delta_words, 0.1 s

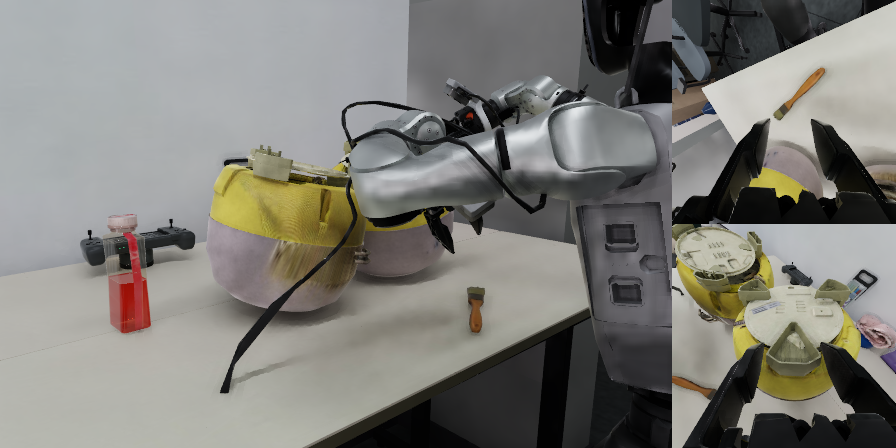R 174 77 1024, -88 48 1, -7 -15 99, 60. L 180 185 772, 41 88 24, -82 47 -34, 43. Camera 319, 0 21 98, 100 0 0

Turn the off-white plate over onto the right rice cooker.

R right 1 down 12 away 4 tipright 1 close 35 L right 13 down 36 tipaway 2 cw 19 tipleft 19 open 1
